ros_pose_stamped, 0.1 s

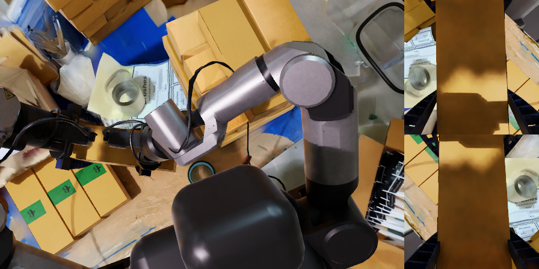R 300 97 246, 20 37 -90, 88 -47 0, 85. L 367 218 248, -22 -41 -89, -88 48 0, 102. Camera 107 1 1145, 19 -7 -98, -37 -93 0
right_pose: {position: {x: 0.3004, y: 0.0974, z: 0.2465}, orientation: {x: -0.838, y: -0.501, z: -0.188, w: 0.112}}
right_gripper: {position: 0.0847}
left_pose: {position: {x: 0.3674, y: 0.2176, z: 0.2476}, orientation: {x: 0.494, y: -0.836, z: 0.122, w: 0.205}}
left_gripper: {position: 0.1022}

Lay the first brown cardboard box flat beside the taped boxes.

right_pose: {position: {x: 0.3005, y: 0.0975, z: 0.2466}, orientation: {x: -0.838, y: -0.501, z: -0.187, w: 0.112}}
right_gripper: {position: 0.0718}
left_pose: {position: {x: 0.3653, y: 0.2148, z: 0.2445}, orientation: {x: 0.494, y: -0.835, z: 0.122, w: 0.208}}
